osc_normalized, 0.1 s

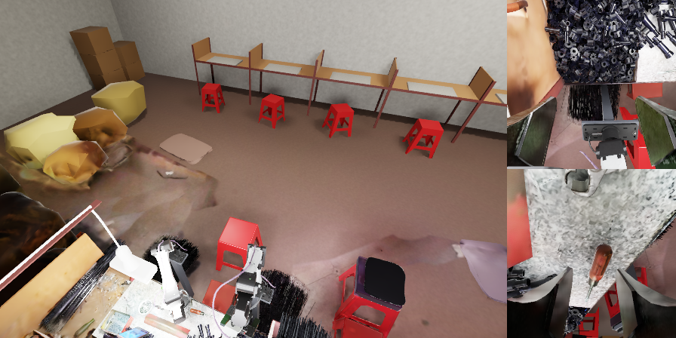R 260 15 48, -4 -3 -100, -95 -31 5, 47. L 278 351 310, 51 1 -86, -3 -100 -3, 87. Camera 534 513 1500, -69 -28 -67, -38 93 0

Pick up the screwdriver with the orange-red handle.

[0.000, 0.000, 0.000, 0.002, 0.002, 0.007, -0.07, 0.000, 0.000, 0.000, 0.000, 0.000, 0.000, -1.00]
